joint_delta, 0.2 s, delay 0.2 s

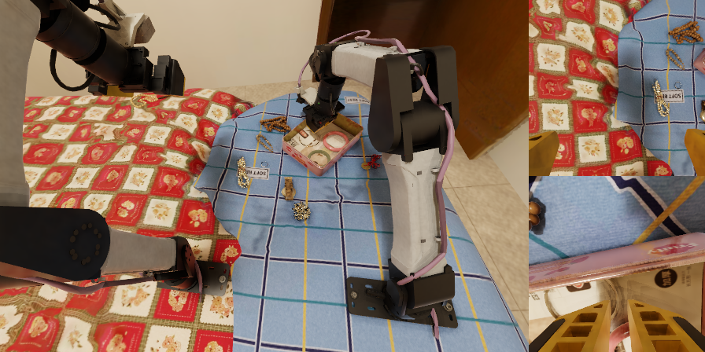R joints 19 136 114 -61 -3 -22, 458 -68 38, 9 9 -99, 66 -75 0, 13. L joints 13 78 101 -86 7 10, 274 271 306, 46 -2 -89, 1 -100 3, 94. Camera -57 -5 562, 52 13 -84, 12 -99 -8

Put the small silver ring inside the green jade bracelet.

R605424517402510564524
